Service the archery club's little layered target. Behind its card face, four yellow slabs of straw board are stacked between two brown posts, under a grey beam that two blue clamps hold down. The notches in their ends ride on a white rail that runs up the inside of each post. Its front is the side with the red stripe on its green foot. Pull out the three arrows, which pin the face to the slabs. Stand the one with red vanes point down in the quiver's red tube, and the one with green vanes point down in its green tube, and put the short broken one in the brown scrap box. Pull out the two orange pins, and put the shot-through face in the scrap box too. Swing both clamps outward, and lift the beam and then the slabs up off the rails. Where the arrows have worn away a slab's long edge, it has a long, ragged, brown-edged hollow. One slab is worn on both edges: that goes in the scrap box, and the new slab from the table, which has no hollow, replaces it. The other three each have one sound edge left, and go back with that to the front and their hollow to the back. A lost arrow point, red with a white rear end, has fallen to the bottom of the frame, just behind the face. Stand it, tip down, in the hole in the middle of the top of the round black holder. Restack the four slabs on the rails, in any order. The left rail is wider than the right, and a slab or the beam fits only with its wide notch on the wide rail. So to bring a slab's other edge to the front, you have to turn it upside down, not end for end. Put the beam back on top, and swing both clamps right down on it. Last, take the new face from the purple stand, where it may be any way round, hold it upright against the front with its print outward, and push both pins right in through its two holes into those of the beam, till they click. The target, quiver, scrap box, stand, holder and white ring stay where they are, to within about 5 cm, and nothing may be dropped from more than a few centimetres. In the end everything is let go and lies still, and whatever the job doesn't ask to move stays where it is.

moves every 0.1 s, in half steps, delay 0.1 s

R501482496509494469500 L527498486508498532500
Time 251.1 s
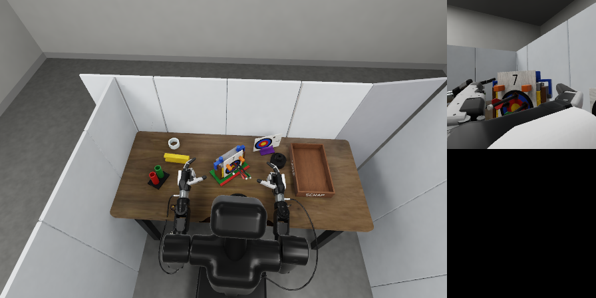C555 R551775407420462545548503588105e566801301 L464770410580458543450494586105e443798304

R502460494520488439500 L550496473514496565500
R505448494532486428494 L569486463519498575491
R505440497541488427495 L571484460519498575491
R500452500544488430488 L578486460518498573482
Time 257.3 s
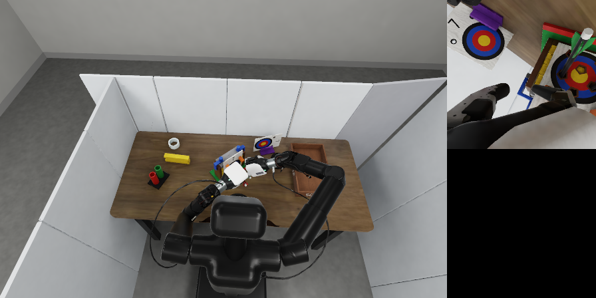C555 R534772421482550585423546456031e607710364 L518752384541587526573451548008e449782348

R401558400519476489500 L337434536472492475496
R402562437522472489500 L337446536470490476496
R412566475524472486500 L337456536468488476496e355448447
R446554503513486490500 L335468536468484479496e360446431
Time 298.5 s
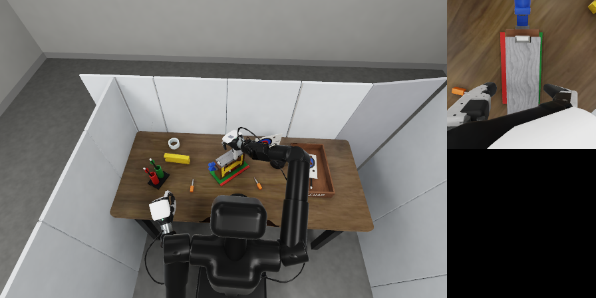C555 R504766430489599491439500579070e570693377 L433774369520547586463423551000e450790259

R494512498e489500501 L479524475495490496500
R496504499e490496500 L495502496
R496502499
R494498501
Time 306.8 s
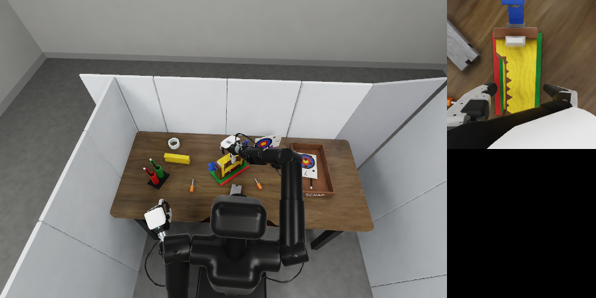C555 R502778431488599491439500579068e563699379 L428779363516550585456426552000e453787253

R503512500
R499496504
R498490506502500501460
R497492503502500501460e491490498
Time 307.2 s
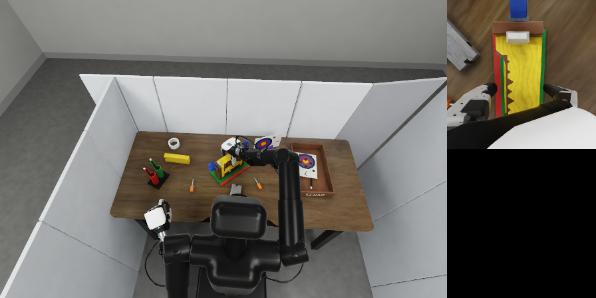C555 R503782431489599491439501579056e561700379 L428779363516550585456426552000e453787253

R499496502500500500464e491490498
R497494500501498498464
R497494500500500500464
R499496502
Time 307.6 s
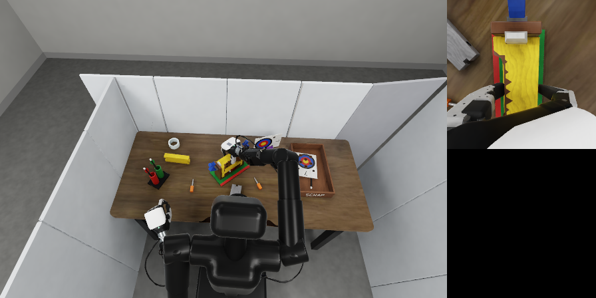C555 R503782431489599491439501579044e560699379 L428779363516550585456426552000e453787253

hold
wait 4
R502490501 L541472523518522487514
R503480500 L580442544538546472507
R500456500 L600424555544556468521
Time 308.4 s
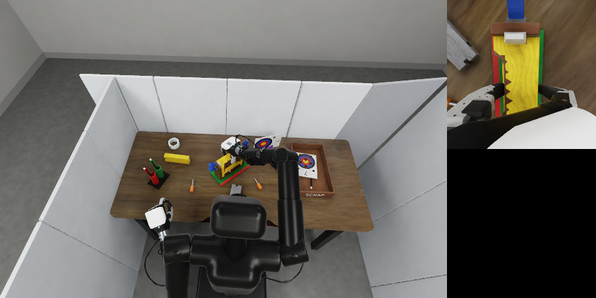C555 R503780431489599491439501579044e559697379 L432775366527541587455425549002e452788256

R494438498 L600422557541556471522
R493422502e495440481 L602420559538554472533
R493416502e495438478 L603418560534554474526
R494410501505494509490 L607420558530554475533e449524624
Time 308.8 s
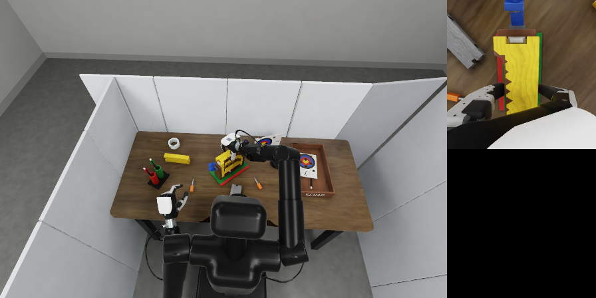C555 R502770431490599490439502579044e560690376 L451760376564507577454423545035e443793270

R499406502507494516490 L609422557529554477524e452518633
R503422484511490540490 L615432554526558480513
R499436463516484559490 L621438557522558482506
R494454434516480569490 L597458545513536490505
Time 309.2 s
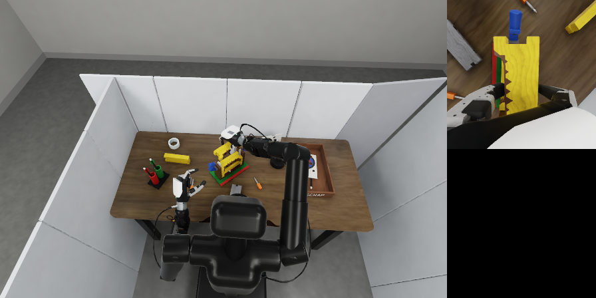C555 R500752430471596497435483574044e568684373 L471747386586482548458423547059e437797293

R495480414513480570490 L573474531507516498500e506498572
R492492401510480570490 L538488513e492496535
R488492398509480572490 L516498505
R487490402509480572490e566648504 L504500501
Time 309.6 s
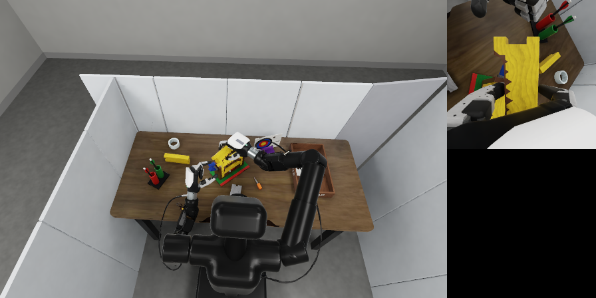C555 R496745414431572501442443557044e585696373 L484742391591477535461422548060e438797307

R487488408509480572490e552668499
R497496449499490546490 Le481494505
R506508487493500518490 Le482494503
hold
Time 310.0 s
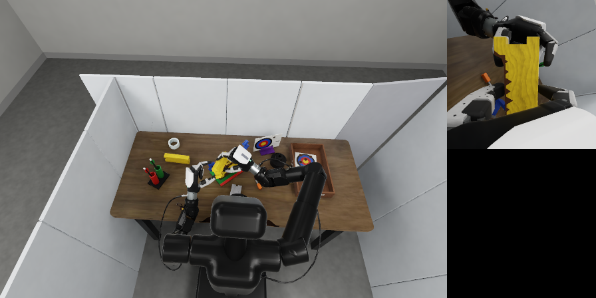C555 R494744399410543494460422548044e593718373 L483742392591478536461422549060e436797308

R502494501
R502496501
hold
hold
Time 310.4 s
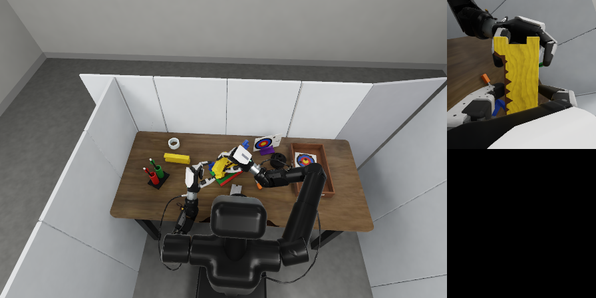C555 R494743399409542494461422548044e594719373 L484742392591478536462422549060e436796308

hold
hold
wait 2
L509496502
L520492503500498497500
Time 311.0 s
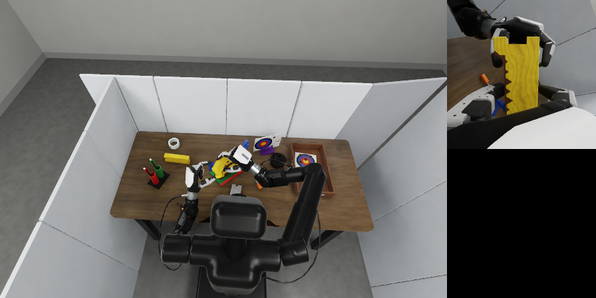C555 R494743399409542495461421548044e594719373 L484743392591478536462422549060e436796308

L527488504
L530488504e513500518
L525492504501500496500e505498519
L525494504
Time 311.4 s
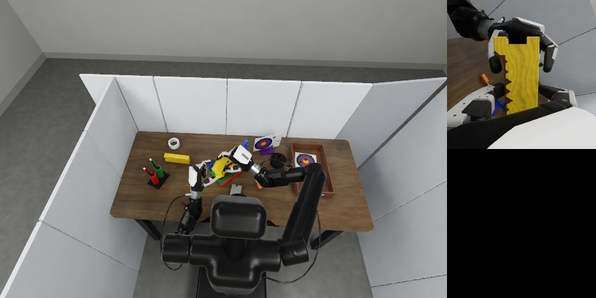C555 R494743399409542495461421548044e594719373 L488741393590476537459423549060e438797310

L515498504
L506500502
L500500500498500499460
L500500500498500499460
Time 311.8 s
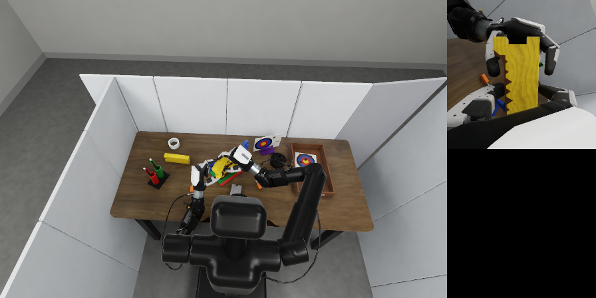C555 R494743399409542495461421548044e594719373 L490740393590476537459422548052e439797312

L500500500500500500462e493498502
L500502500500500500463e493498502
L502500501500502500463
L500500500500502500463
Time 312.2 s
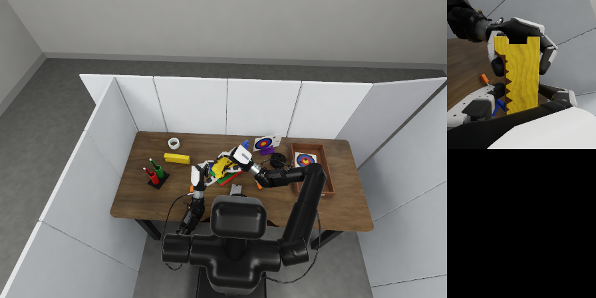C555 R494743399409541495461421548044e594719373 L490740393590476537459423548043e438796312

hold
hold
hold
hold
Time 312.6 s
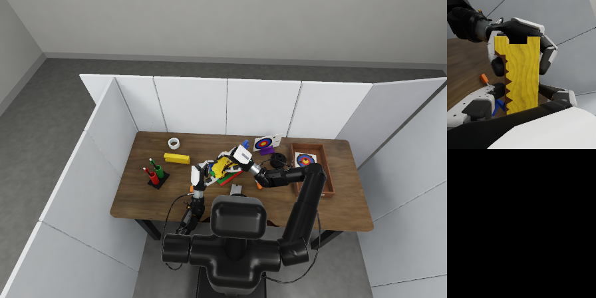C555 R494743399409541495461421548044e594719373 L490740393590476537459423549043e438796312

R500502500498500499532
R500500500498500499532
R500502500498500499522
R500502500500500500506
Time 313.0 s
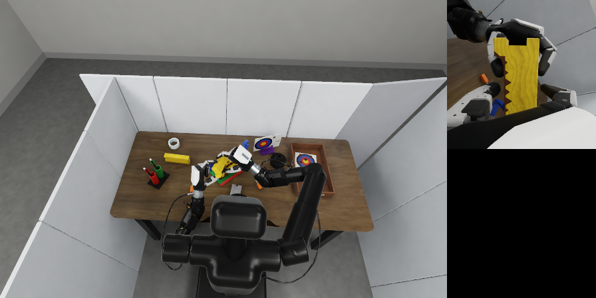C555 R494743399409541495461421548060e594719373 L490741394590476537460423549043e438796312

hold
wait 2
R526490500
R551478500
R568468501495506483500e576460453
